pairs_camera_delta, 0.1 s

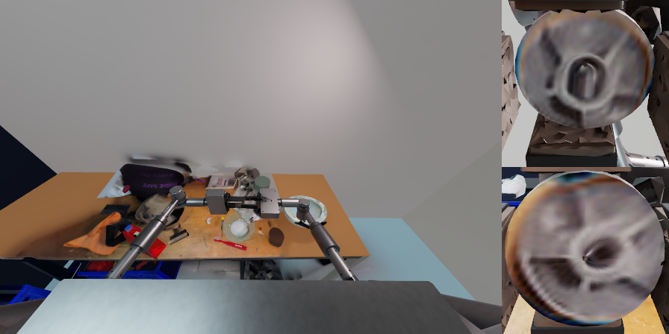R -33 174 692, -100 -1 0, 1 -63 77, 36. L -45 173 688, 100 0 1, 0 -77 -64, 38. Base. Camera 832, 1 -77 -64

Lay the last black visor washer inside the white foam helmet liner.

R: position x=+0 y=-1 z=+0 rotation rx=+0.0 ry=+0.0 rz=-0.1 grip=-12 | L: position x=-1 y=+0 z=+1 rotation rx=-0.3 ry=-0.1 rz=+0.2 grip=-9 | base forward=+0 left=+0 turn_left=+0.0
